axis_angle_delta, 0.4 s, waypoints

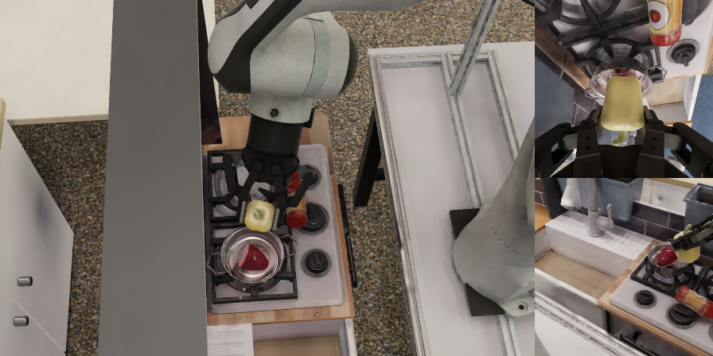R 363 -70 115, 21 63 -74, -95 31 -1, 40. Camera 385 378 1049, -3 -48 -88, -100 7 0

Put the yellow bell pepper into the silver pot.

position: 0.0 0.9 -0.2; rotation: 0.97 -0.18 0.14 3.7; gripper: 0.0
